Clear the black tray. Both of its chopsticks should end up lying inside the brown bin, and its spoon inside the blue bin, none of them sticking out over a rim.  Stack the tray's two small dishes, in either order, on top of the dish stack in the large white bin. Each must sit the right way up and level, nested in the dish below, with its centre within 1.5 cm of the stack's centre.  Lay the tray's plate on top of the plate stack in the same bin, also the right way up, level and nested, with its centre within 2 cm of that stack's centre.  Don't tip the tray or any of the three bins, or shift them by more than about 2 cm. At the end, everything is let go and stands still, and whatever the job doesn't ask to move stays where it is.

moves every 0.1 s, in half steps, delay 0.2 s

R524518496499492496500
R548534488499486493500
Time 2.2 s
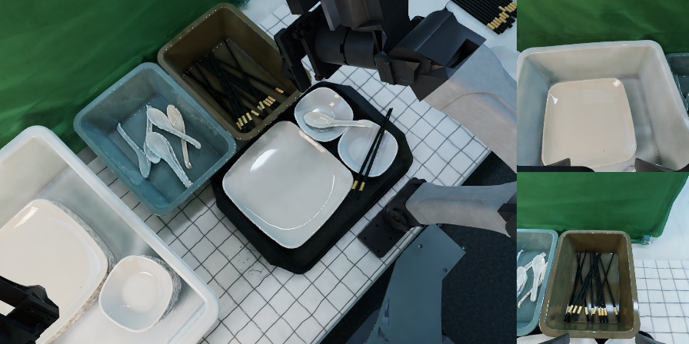C575 R518630333446564555571499570073 L413632233450568554573500568074

R558546484497482492500
R562562477493476487491
R562574474490470485491
R565580471490468485500
R566578470490466485496
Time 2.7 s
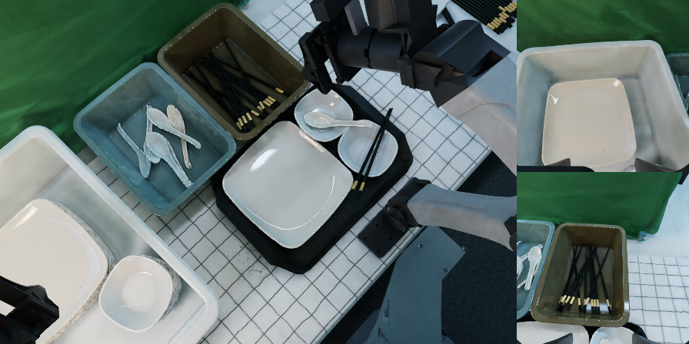C575 R529634333445566552567497574061 L413632233450568554573500568074

R565574468491464486494
R563572470493464487500
R562572468493464487496
R562572468493462487495
R562570471494462489500
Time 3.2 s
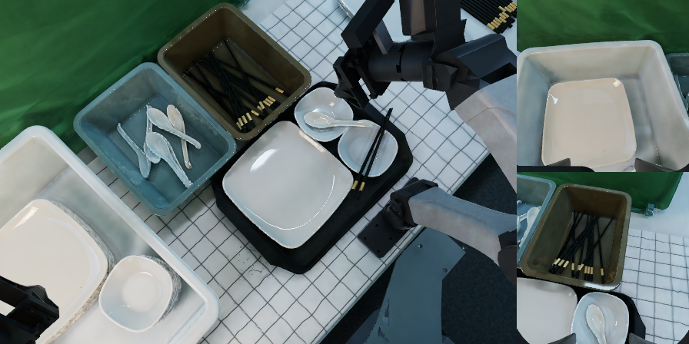C575 R545646329445573541556496583054 L413632233450568554573500568074

R562570474496462490496
R561568476496462490494
R554566477494464492500
R538556481497470494500
R531552483496472496500
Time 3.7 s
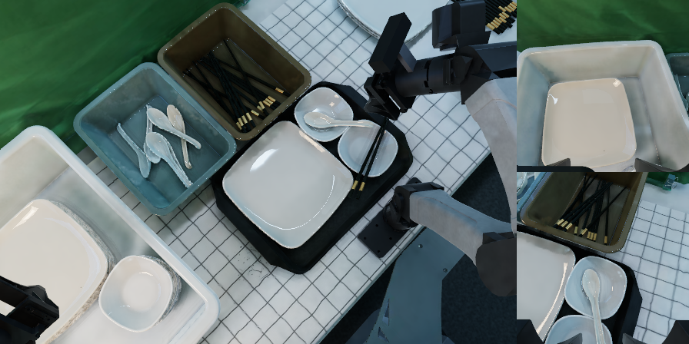C575 R559655326445578529542496591049 L413632233450568554573500568074

R527548481494476497500
R525548480493480496500
R522544480491482497500
R517538480491486497500
R513536482490488499500
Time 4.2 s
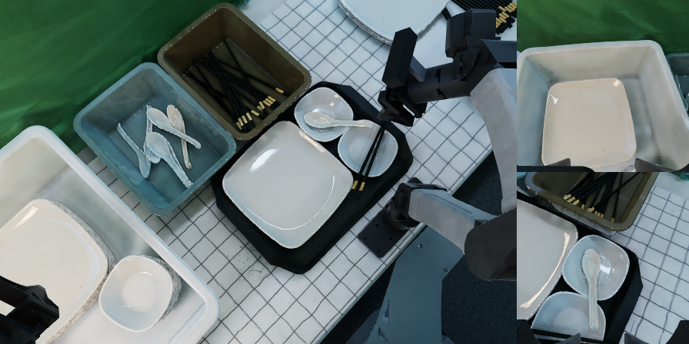C575 R566660325445580524531493595048 L413632233450568554573500568074

R510534479490490499495
R513536479489492500495
R513536479489492500500
R511536477487492502500
R506532477487494502500
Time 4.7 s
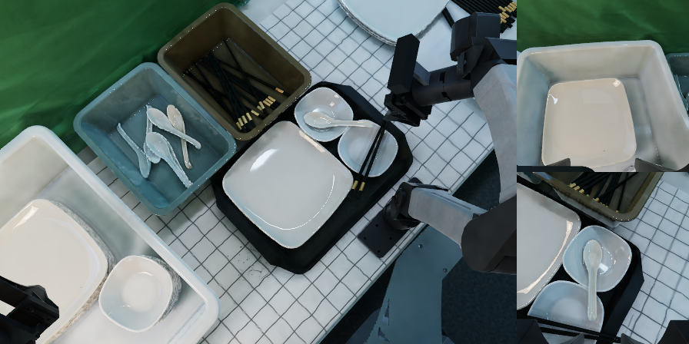C575 R569662325445581522527492596042 L413632233450568554573500568074

R501528479489496503500
R498526479489496503500
R498526479489498503500
R497526477487498502500
R497524477486498503500
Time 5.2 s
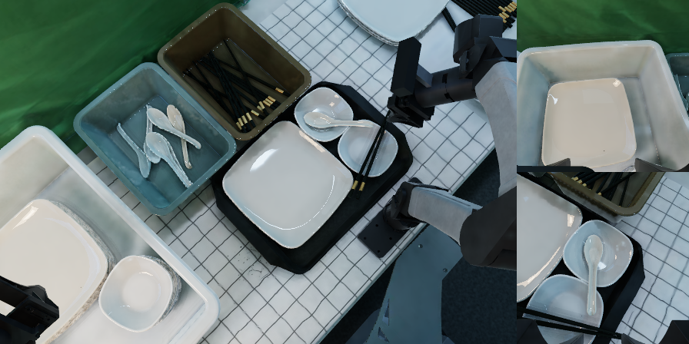C575 R570663325445581521524491597042 L413632233450568554573500568074

R498518484490500501500
R499510493
R499504496
R500502500
hold
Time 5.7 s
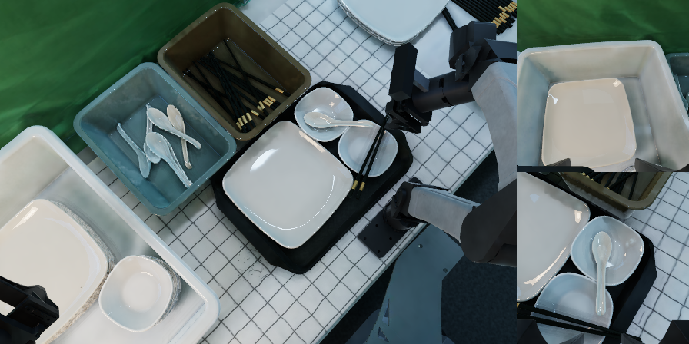C575 R570666322445582516524497597042 L413632233450568554573500568074

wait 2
R489508503
R480516503500500503500
R469530500
R462536499
R467526496
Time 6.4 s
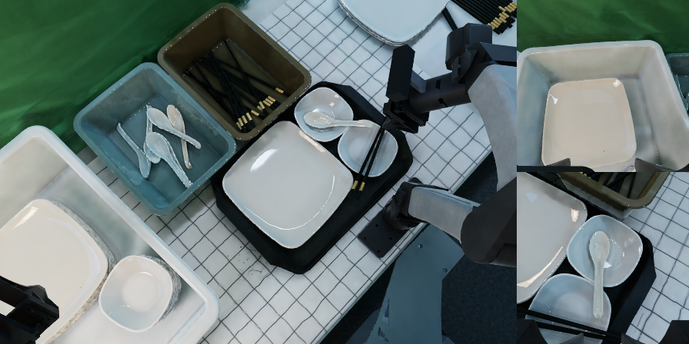C575 R569669323445581518524496597042 L413632233450568554573500568074

R473524493493504501500
R476522499
R477524497
R482524496494502500500
R489518494494502497500
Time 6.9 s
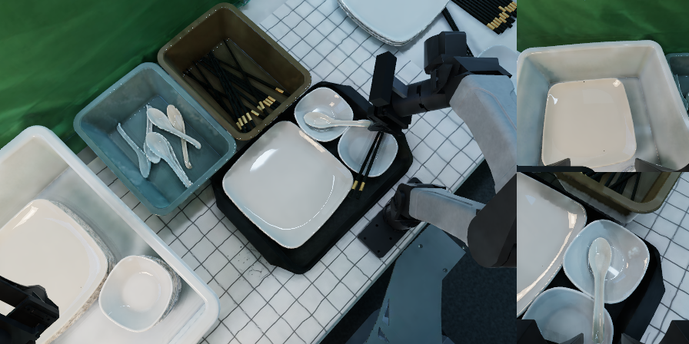C575 R563675324443580518524495597042 L413632233450568554573500568074

R490516493494502497500
R490514499
R490518499
R491520497
R493518496494502497500
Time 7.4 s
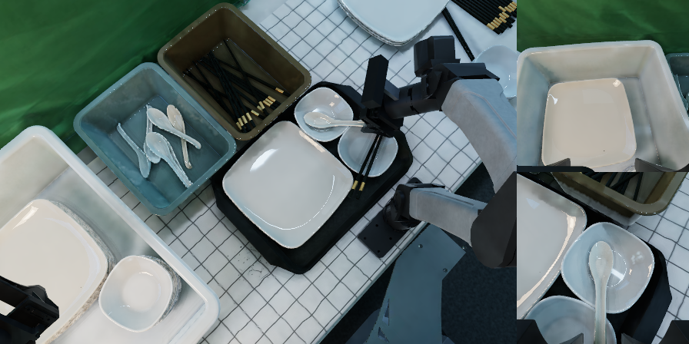C575 R560678325442580518524496597042 L413632233450568554573500568074

R496514496496502496500
R497508497
R499506496
R501504499
R501504499
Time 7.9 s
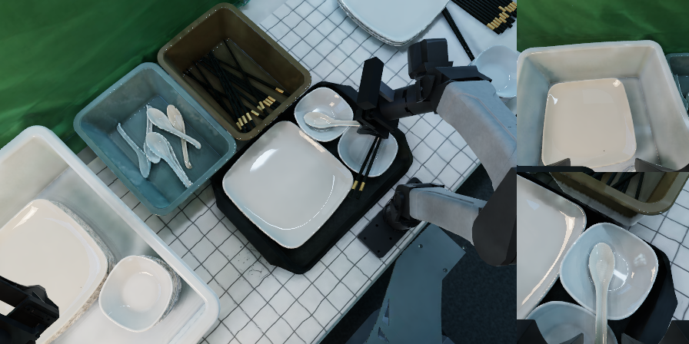C575 R559680325442580517525497597042 L413632233450568554573500568074

R501504499
R501504499
hold
hold
R500502500499500499460
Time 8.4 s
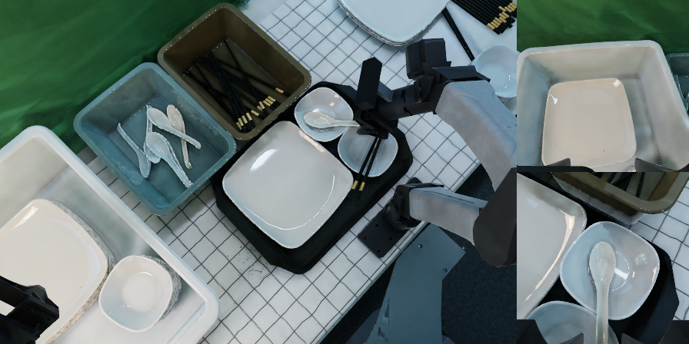C575 R559680324444581517525497597042 L413632233450568554573500568074

R500500500500498500460
R500500500500498500473
R500498500500500500489
R500498500500500500489
R500498500500500500489
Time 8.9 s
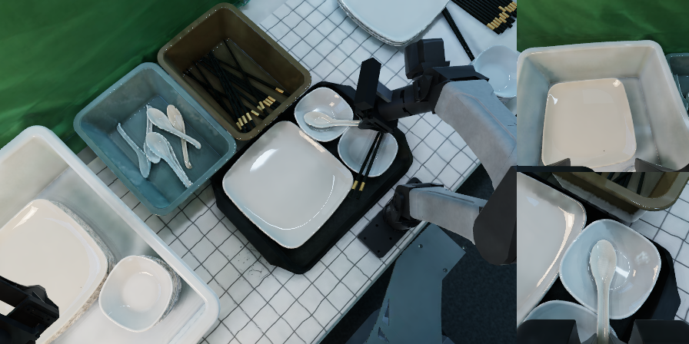C575 R559680324444581516525498597012 L413632233450568554573500568074

R500480500
R500464500
R499430504
R499402516510498501490
R497382525514500503490
R497378525517500503490
R496414521514500503490
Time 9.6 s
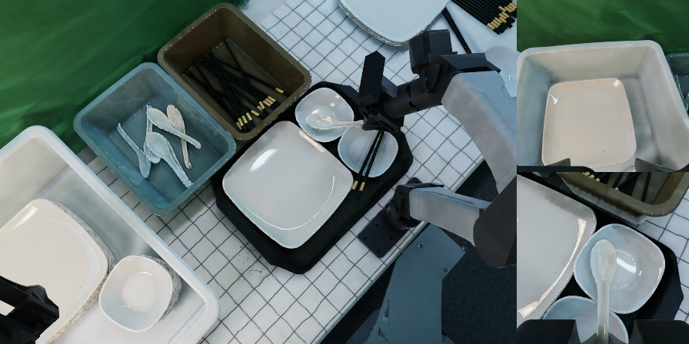C575 R560670322445583511525504597012 L413632233450568554573500568074

R497446517514500503490
R497472509509500503490
R499478507507500501490
R499478507507500501490
R499478507507498501490
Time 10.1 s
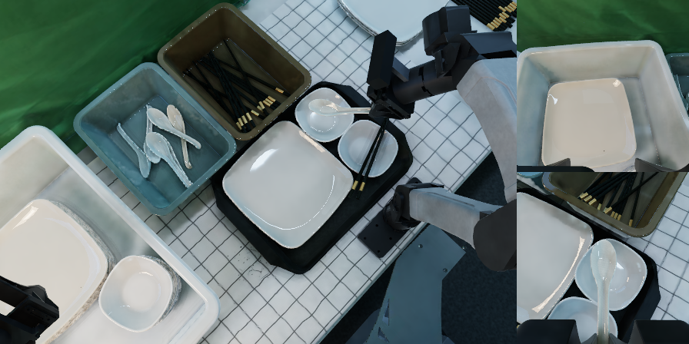C575 R559662323445582514525501597012 L413632233450568554573500568074

R499480507507500501490
R499486504506500503490
R499494501
R499498501
hold
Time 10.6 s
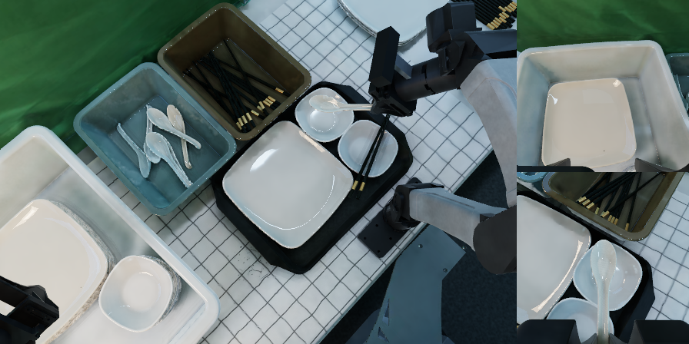C575 R559659324444582516525498597012 L413632233450568554573500568074

hold
R483486500
R470472499
R446462495499504501490
R433462491497508500490
R431464491496514499490
